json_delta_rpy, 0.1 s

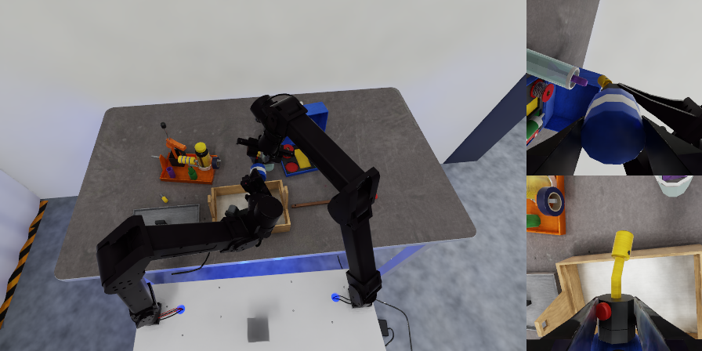R 375 -35 201, 12 32 -94, -11 -94 -33, 29. L 315 -31 206, 98 -4 -17, 17 32 93, 45. Camera -127 -16 881, 55 -4 -83, -8 -100 -1

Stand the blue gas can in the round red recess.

{"right": {"position": {"x": -0.5, "y": 0.5, "z": 0.5}, "grip": 0.00}, "left": {"position": {"x": -1.6, "y": -0.2, "z": 0.4}, "rotation": {"roll": 0.1, "pitch": -0.1, "yaw": 0.1}, "grip": 0.00}}
